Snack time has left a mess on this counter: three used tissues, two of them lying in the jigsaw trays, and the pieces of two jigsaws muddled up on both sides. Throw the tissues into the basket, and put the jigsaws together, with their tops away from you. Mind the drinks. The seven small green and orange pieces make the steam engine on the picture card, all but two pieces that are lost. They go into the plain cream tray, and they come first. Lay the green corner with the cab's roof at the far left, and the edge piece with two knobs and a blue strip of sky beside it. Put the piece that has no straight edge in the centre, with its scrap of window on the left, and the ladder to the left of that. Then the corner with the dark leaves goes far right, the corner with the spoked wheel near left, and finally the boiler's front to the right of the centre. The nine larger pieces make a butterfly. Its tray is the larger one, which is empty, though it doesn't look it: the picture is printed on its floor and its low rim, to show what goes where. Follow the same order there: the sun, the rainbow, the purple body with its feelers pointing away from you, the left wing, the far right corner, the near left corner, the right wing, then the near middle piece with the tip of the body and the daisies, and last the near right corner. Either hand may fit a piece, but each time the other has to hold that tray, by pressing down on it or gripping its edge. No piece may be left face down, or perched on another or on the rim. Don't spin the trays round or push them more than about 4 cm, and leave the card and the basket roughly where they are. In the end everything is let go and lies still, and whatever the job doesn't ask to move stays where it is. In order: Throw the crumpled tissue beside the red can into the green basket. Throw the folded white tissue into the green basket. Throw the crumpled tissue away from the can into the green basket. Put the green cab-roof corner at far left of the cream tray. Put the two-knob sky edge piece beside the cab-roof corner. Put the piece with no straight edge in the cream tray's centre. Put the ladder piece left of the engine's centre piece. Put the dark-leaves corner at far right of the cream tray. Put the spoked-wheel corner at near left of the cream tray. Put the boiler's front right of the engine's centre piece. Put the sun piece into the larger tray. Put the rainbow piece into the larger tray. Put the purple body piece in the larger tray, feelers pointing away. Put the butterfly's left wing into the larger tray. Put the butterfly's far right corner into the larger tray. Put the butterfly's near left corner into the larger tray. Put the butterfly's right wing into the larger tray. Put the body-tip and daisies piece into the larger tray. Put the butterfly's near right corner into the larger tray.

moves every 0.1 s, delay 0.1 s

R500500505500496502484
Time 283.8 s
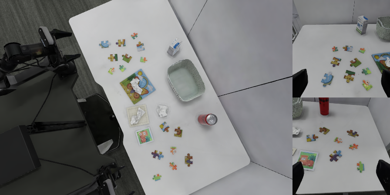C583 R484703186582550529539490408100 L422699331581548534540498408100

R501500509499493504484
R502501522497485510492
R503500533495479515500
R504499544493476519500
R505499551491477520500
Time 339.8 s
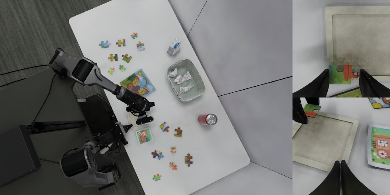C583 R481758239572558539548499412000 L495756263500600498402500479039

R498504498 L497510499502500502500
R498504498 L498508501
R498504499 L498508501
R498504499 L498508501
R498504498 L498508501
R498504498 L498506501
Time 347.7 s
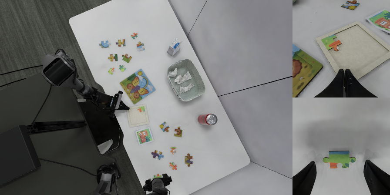C583 R516756171501600499405501469065 L476758264575559471464500407000

R501512500 L494508502502501504500
R498511500 L494507502502501504500
R497508500 L495507502502501504500
R497506500 L495507502502501504500
R497505500 L494507501502501504500
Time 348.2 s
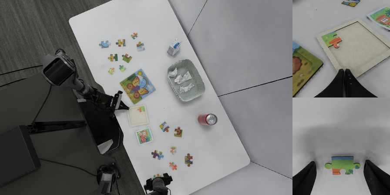C583 R517758171502600499405501469065 L476758264575560471464500407000

R497505501 L494507501502501504500
R497504501 L494507501502501503500
R497504501 L496505501
R497503501 L496505502
R498502500 L496505502
L497504501
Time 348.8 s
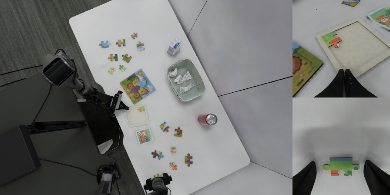C583 R516759171500600500405500469065 L476758264575560471464500407000

L498504501
L498503501
L498503501
L498503500
L499502500
L499502500
L499502500
L499502501
L499502500
L499502500
L499502500
L499502500
L499502500
R500500500500500500481 L499502500
R500500500500500500481 L498502500
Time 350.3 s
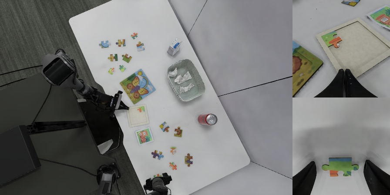C583 R516759171500600500405500468052 L476758264575560471464499407000

R500500501500500500491 L498502501
L498502500
L499502500
L499502500
R500494500 L499502500
R500487500 L499502500
R500478506500497495500 L499502500
R500471512499494491500 L499502500
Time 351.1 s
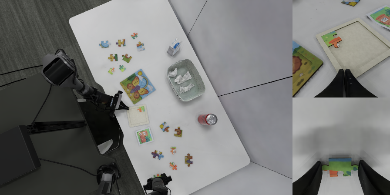C583 R516756171503600499406502467049 L476758264575560471464499407000

R496477528500485493500 L499502500
R491487542501477498500 L499502500
R487495556501468502500 L499502500
R485497564501463503500 L499502500
R483498569501461502500 L499502500
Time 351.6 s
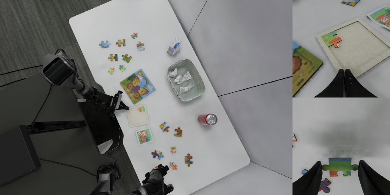C583 R512752190505600501426504432049 L476758264575560471464499407000

R483498569501461502500 L499502500
R484499570502462502500 L499502500
R485499570502462503500 L499502500
R485499571502464502500 L499502500
R484499571502466501500 L499502500
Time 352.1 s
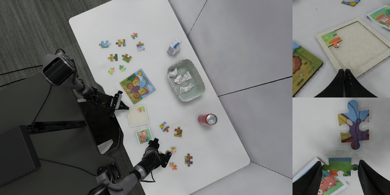C583 R507753215502600503469504405049 L476758264575560471464499407000

R483500571503468500500 L498502500
R483500571503470500500 L498502500
R484499565503474500500 L499502500
R485499559503478500500 L499502500
R488498543503485500500 L499502500
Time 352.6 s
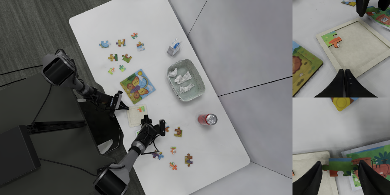C583 R501754242501600507511507401049 L476758264575560471464499407000

R491498530502490500500 L499502500
R493501519499495501500 L499502500
R494504514496498501500 L499502500
R495503509496499501500 L499502500
R497500505 L499502500
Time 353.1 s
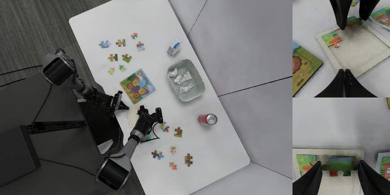C583 R499756250499600505520505402049 L476758264575560471464499407000

R498498503 L499502500
R499497503 L499502500
R499497503 L499502500
R499498502 L498502500
L499502501
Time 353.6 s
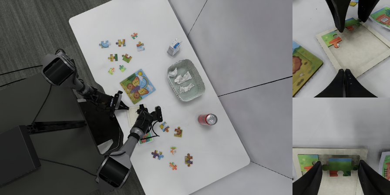C583 R499755250499600504520504402049 L476758264575560471464499407000

L499502500
L499502500
L499502500
L499502500
L499502500
L499502500
R499502505499501500500 L499502500
R497505510498501499500 L499502500
R496507512497501499500 L499502500
R496507510497501500500 L499502500
R498505505 L499502500
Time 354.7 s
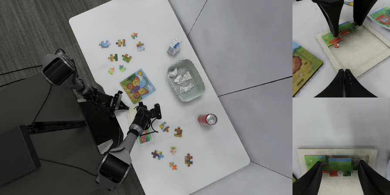C583 R497757254500600502519502402049 L476758264575560471464499407000

R499503501 L498502500
L498502501
L499502500
L499502500
L499502500
L499502500
L499502500
L499502500
L499502500
L499502500
L499502500
L499502500
R500500500498500500500 L499502500
R501500499497499500500 L499502500
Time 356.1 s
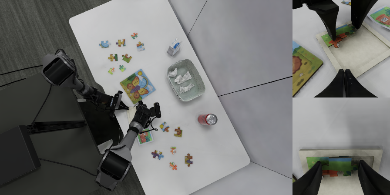C583 R497758254500600499519500402049 L476758264575560471464499407000

L499502500
L499502500
L499502500
L498502500
L498502500
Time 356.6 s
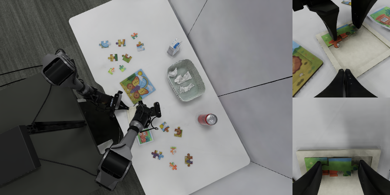C583 R497758254500600498519498402049 L476758264575560471464499407000

L499502500
L499502500
L499502500
L499502500
L499502500
L499502500
L499502500
L499502500
R500500501500500500508 L499502500
R500500501500500500508 L499502500
L499502500
L499502500
L499502500
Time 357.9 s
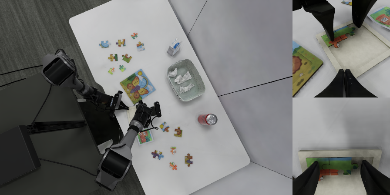C583 R497758254500600498520498402056 L476758264575560471464499407000

L499502500
L498502500
L498502500
L499502500
L499502500
L499502500
L499502500
L499502500
L499502500
L499502500
L499502500
L499502500
L499502500
L499502500
R500494500 L499502500
R500489500 L498502500
R503484495501497499500 L498502500
R506480490503494498500 L499502500
R514484477502485499500 L499502500
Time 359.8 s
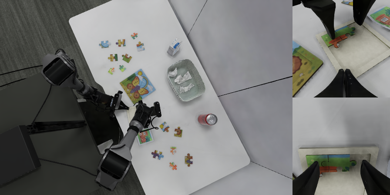C583 R498754253500600499524499403056 L476758264575560471464499407000

R521491463500478500500 L499502500
R528496450498472501500 L499502500
R531498443498468502500 L499502500
R534497441499466502500 L499502500
R534497440500465501500 L499502500
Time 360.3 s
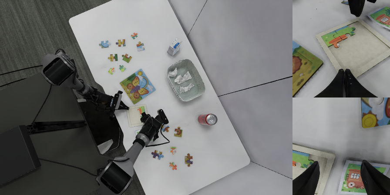C583 R509752235498600497556499417056 L476758264575560471464499407000

R534497440501466501500 L499502500
R533497440502466501500 L499502500
R534498440502466499500 L499502500
R533498440503466499500 L499502500
R533498441503466498500 L499502500
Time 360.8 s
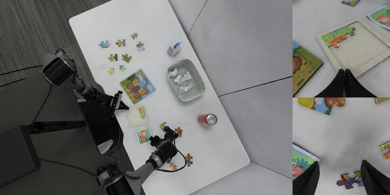C583 R524752208495600497590503457056 L476758264575560471464499407000

R534498441502465497500 L499502500
R534497447502468496500 L498502500
R532498452502470495500 L498502501
R524502465501477496500 L499502500
R517505476501484497500 L499502500
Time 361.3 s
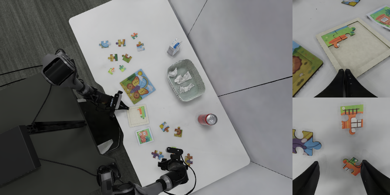C583 R535752189498600499600502494056 L476758264575560471464499407000

R510506488501492498500 L499502500
R506507494501496498500 L499502500
R504505498 L499502500
R503503499 L499502500
R502502498 L499502500
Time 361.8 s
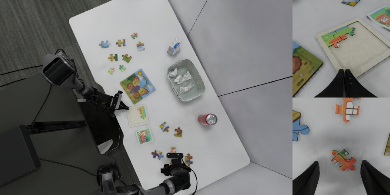C583 R538753187500600500600500502056 L476758264575560471464499407000

R501502498 L499502500
L499502500
L499502500
L499502500
L499502500
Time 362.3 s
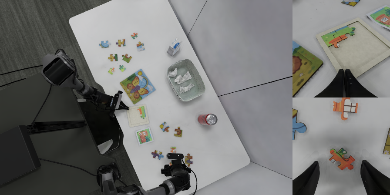C583 R538754186501600500600499502056 L476758264575560471464499407000

L498502500
L498502501
L499502500
L499502500
L499502500
R502506498500501500500 L499502500
R504512496500502500500 L499502500
R504515497 L499502500
R503514498 L499502500
R501510500 L499502500
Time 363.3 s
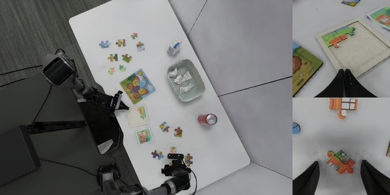C583 R539758185500600500600500501056 L476758264575560471464499407000

R501507500 L499502500
R501503500 L499502500
L499502500
L499502500
L499502500
L498502500
L498502500
L499502500
L499502500
L499502500
L499502500
L499502500
L499502500
L499502500
L499502500
R500500500 L499502500
R500500500500500500481 L499502500
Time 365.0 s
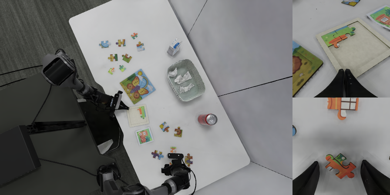C583 R539759185500600500600500501052 L476758264575560471464499407000

R500500500500500500481 L499502500
R501500500500500499491 L499502500
L499502500
L499502500
L499502500
R502494500 L499502500
R502488500 L499502500
R499480504500503496500 L499502500
R497472507501507494500 L499502500
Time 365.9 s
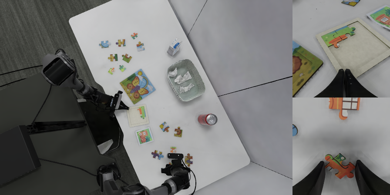C583 R539759185500600500600500499040 L476758264575560471464499407000

R489475518502517496500 L499502500
R481483527503525499500 L498502500
R473490537504534502500 L498502500
R469493542504540503500 L499502500
R469493545504543503500 L499502500
